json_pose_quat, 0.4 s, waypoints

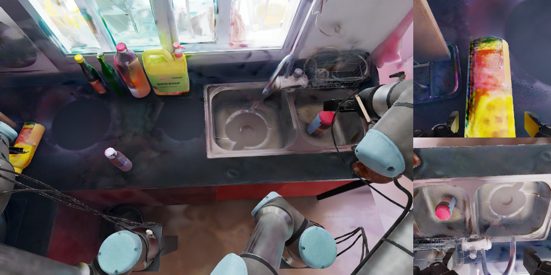R 373 -360 412, 46 2 -89, 1 100 3, 87. L 394 861 90, 34 -5 -94, -14 -99 0, 87. Camera 38 22 987, 40 1 -92, -2 -100 -2
{"right": {"position": [0.373, -0.360, 0.412], "rotation": [0.235, 0.007, 0.972, 0.012], "gripper": 0.087}, "left": {"position": [0.394, 0.861, 0.090], "rotation": [0.013, 0.982, -0.068, 0.173], "gripper": 0.087}}

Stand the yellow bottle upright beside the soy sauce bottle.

{"left": {"position": [0.417, 0.857, 0.023], "rotation": [0.014, 0.983, -0.070, 0.172], "gripper": 0.088}}
